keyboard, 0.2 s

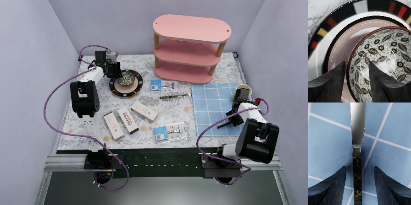R 426 919 400, 40 90 14, 35 -1 -94, 35. L -247 885 717, 36 71 60, 93 -24 -27, 30. Camera 943, -2 87 50, 100 2 0

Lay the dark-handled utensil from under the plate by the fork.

R> x1 L> r1 w1 z2
